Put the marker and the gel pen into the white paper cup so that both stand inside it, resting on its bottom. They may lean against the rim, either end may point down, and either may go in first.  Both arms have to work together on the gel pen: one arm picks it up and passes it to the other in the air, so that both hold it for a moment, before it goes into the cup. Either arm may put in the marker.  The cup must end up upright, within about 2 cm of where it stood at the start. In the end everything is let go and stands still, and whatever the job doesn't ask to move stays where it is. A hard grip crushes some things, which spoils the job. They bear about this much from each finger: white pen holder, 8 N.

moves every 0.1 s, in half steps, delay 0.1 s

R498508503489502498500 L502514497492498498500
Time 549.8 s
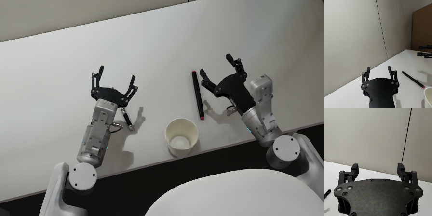C568 R531725371447500585415505447071e600725243 L473722363525499597595519476071e439723221

R499518506477502496500 L502528492485494498500
R495528513460504493488 L505552484471488494490
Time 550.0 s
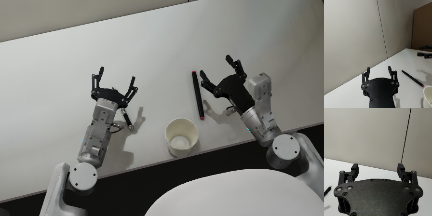C568 R530728371448509585415502448071e600725244 L473725363522504597596517477071e439723220

R492544521446508489488 L508574479458484492490
R486550527440512488483 L513582475454482491488
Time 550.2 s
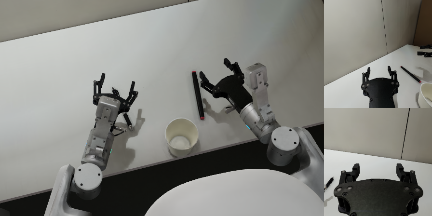C568 R530735373452530582413495451061e597725248 L473733361517519597597511481062e442724219

R485556533435514487489 L510584476454478491493
R482562538436516486488 L512584477454476491493
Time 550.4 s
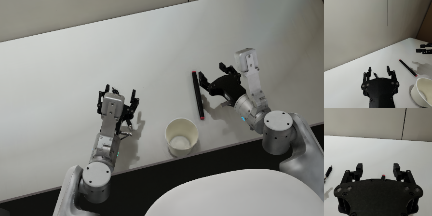C568 R530743375458553574410489458051e590725256 L474743358509536593599506488057e447726220

R481566540439520485493 L512586477454474491500
R477570540441522486500 L510584478456474492500
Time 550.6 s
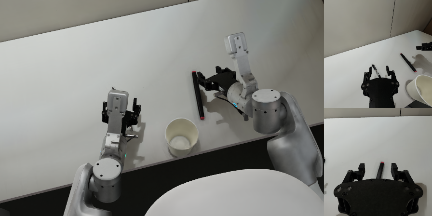C568 R529752379468572562406487468045e579723266 L474752355502552586600502497053e455727221

R475572539442522484500e429424623 L509578480459474494500
R478550529458516489500 L508556486470480496500e539498532
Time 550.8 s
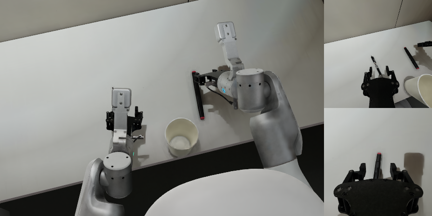C568 R526760381475584548404484478045e570717277 L475761352494565576600501506053e462727224

R499540525470512484500e472434579 L510538492481488496500e514496527
R495514516485506494500 L503516499493496500500
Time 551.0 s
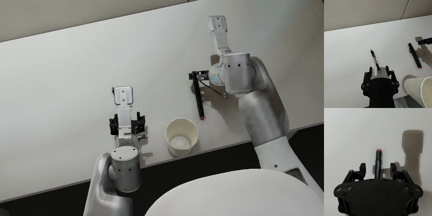C568 R526765384482591539402487485045e567711284 L475765351492570571599500511053e465727227

R498498508 L504504500
hold
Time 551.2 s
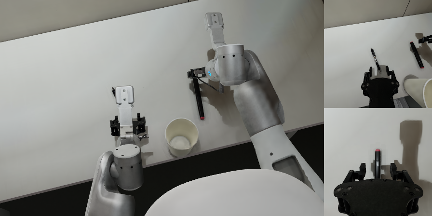C568 R526765385483591538402488485045e566709287 L476766351492571570599500512053e465727227

hold
hold
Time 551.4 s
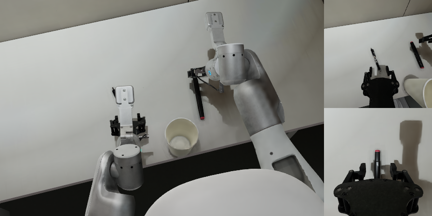C568 R526765385483591537402488485045e566709287 L476766351492571570599500512053e465727228

R495514504 L495510513
R495528509 L486524524
R496548514 L476544541500502500494
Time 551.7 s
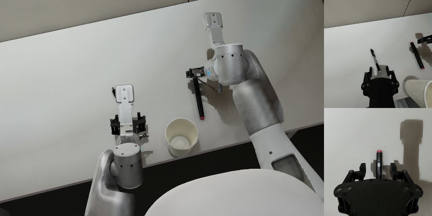C568 R524767385482591537402487485045e566708288 L475768354492571570599500511053e464727230

R498562520 L471558553500504500494e454486554
R500556516499502497495e506470529 L476552544499502502492e459484550
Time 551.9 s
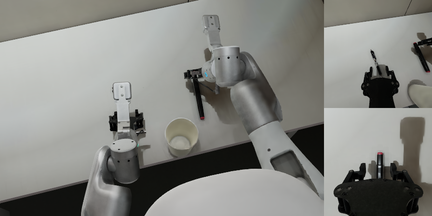C568 R523774387482591538402486485045e566706290 L473774359494571571599498510048e460726234

R504544514499502497495e501470526 L483540532498500503495
R508526514 L498524520
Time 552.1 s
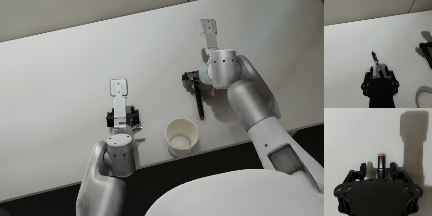C568 R523778388482591537402487486041e566703293 L471779362493571570599500510044e458724238

R505516508 L500516512
R498508503501500498460 L501508505502502501460e484494511
